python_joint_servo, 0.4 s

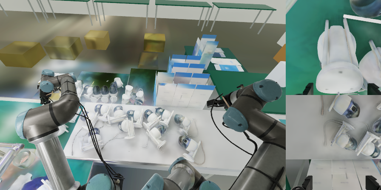R joints 45 -127 111 -96 -69 -41, 378 -319 544, 49 2 -87, -1 100 1, 88. L joints 122 -42 56 -94 -61 -108, 506 883 247, -37 34 -86, -67 -74 0, 88. Camera -103 70 1098, 69 3 -72, 6 -100 3
right.servo_j([0.784, -2.209, 1.945, -1.671, -1.207, -0.724])
right.gripper.move(0.088)
left.servo_j([2.132, -0.734, 0.969, -1.645, -1.066, -1.890])
left.gripper.move(0.088)

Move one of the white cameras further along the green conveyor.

left.servo_j([2.131, -0.723, 0.981, -1.666, -1.067, -1.893])
left.gripper.move(0.084)
